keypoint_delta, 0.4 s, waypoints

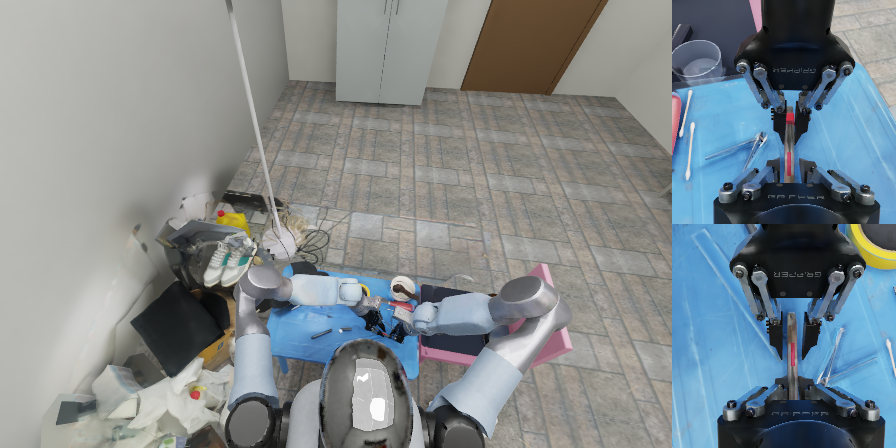R 245 1241 393, -24 96 11, 40 0 92, 11. L 217 1238 405, 52 82 -23, -41 0 -91, 22. Camera 1253, 1 79 62, 100 -2 0

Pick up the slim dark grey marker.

R500500500505500511497500490 L470469514500500496503500504
